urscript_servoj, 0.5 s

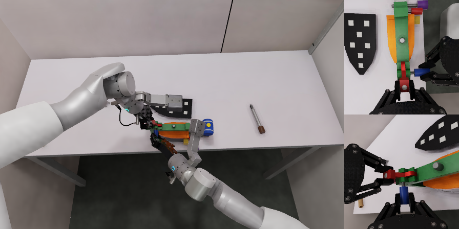R joints 26 25 -59 -106 92 -5 -39, 465 60 103, 74 51 -43, 5 -68 -73, 15. L joints -104 25 118 -74 -49 34 -51, 506 74 131, 7 -24 -97, -100 0 -7, 16. Camera 147 -7 867, 47 1 -88, 0 -100 -1
servoj([0.4494, 0.4352, -1.0380, -1.8475, 1.6087, -0.0816, -0.6762]) # right
rq_move(202) # right
servoj([-1.8150, 0.4334, 2.0606, -1.2991, -0.8573, 0.5960, -0.8973]) # left
rq_move(200) # left

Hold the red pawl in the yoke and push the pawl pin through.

servoj([0.4617, 0.4213, -1.0277, -1.8192, 1.6204, -0.0782, -0.6628]) # right
rq_move(158) # right
servoj([-1.8156, 0.4409, 2.0571, -1.3164, -0.8605, 0.6095, -0.8796]) # left
rq_move(154) # left
